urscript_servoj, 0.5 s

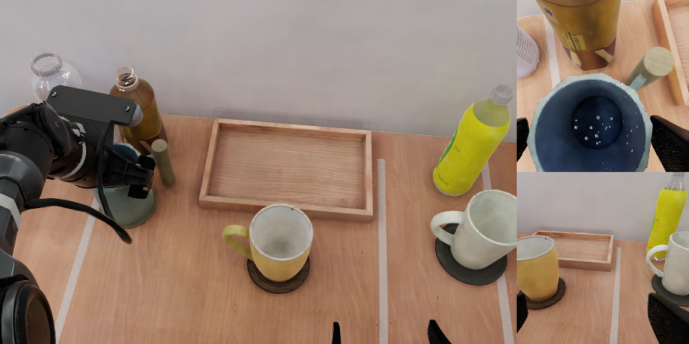R joints 3 4 0 11 21 -12, 175 -123 131, 93 14 -34, 15 -99 1, 100. L joints 19 92 -60 -16 41 36, 361 251 93, 42 -4 -91, -10 -99 0, 100. Camera 2 -6 703, 54 8 -84, 14 -99 0
servoj([0.0470, 0.0671, 0.0072, 0.1993, 0.3720, -0.2182]) # right
rq_move(0) # right
servoj([0.3330, 1.6142, -1.0535, -0.2771, 0.7118, 0.6351]) # left
rq_move(0) # left

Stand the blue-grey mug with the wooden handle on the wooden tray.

servoj([0.3121, 1.6436, -1.0381, -0.3015, 0.6570, 0.6418]) # left
rq_move(143) # left
